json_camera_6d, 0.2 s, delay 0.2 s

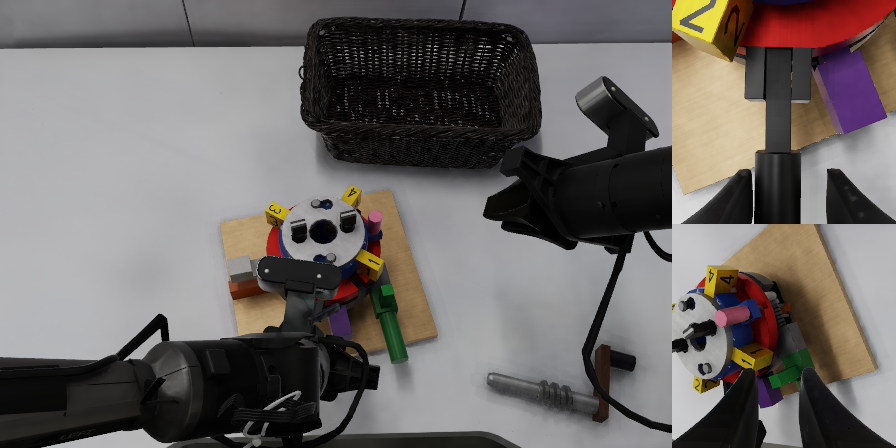R 152 -11 572, -53 10 84, 78 45 43, 19. L -29 133 641, 5 12 99, 99 14 -7, 30. Camera 698, 1 -50 -87
{"right": {"position": [0.152, -0.011, 0.572], "rotation": [0.340, -0.886, 0.316, 0.778, 0.454, 0.434], "gripper": 0.019}, "left": {"position": [-0.029, 0.133, 0.641], "rotation": [0.151, -0.982, 0.115, 0.987, 0.144, -0.068], "gripper": 0.030}}

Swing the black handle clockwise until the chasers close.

{"right": {"position": [0.152, -0.011, 0.572], "rotation": [0.340, -0.885, 0.317, 0.778, 0.454, 0.435], "gripper": 0.020}, "left": {"position": [-0.032, 0.133, 0.642], "rotation": [0.151, -0.982, 0.115, 0.987, 0.144, -0.068], "gripper": 0.000}}
